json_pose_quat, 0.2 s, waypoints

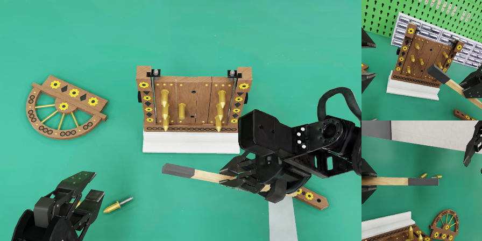R 418 -24 166, 10 66 -75, 99 -6 8, 12. L 386 200 200, 86 -40 -33, -44 -23 -87, 35. Camera 140 55 832, 50 0 -86, 1 -100 0
{"right": {"position": [0.418, -0.024, 0.166], "rotation": [0.214, -0.671, -0.651, -0.283], "gripper": 0.012}, "left": {"position": [0.386, 0.200, 0.200], "rotation": [0.205, -0.570, 0.585, -0.540], "gripper": 0.035}}

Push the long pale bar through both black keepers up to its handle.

{"right": {"position": [0.401, 0.007, 0.178], "rotation": [0.226, -0.665, -0.646, -0.300], "gripper": 0.000}, "left": {"position": [0.380, 0.186, 0.201], "rotation": [0.246, -0.527, 0.608, -0.541], "gripper": 0.036}}
